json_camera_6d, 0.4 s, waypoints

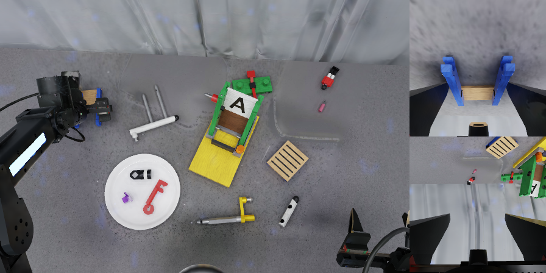R 280 131 473, 8 -58 81, -100 -8 4, 81. L -322 -74 818, -5 -20 98, -100 8 -4, 82. Camera 768, 0 -31 -95
{"right": {"position": [0.280, 0.131, 0.473], "rotation": [-0.044, 0.813, 0.581, -0.996, -0.081, 0.039], "gripper": 0.081}, "left": {"position": [-0.322, -0.074, 0.818], "rotation": [0.067, 0.977, 0.202, -0.996, 0.077, -0.039], "gripper": 0.082}}

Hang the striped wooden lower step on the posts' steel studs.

{"right": {"position": [0.280, 0.131, 0.474], "rotation": [-0.044, 0.813, 0.581, -0.996, -0.081, 0.038], "gripper": 0.082}, "left": {"position": [-0.321, -0.075, 0.818], "rotation": [0.065, 0.977, 0.203, -0.996, 0.075, -0.039], "gripper": 0.040}}
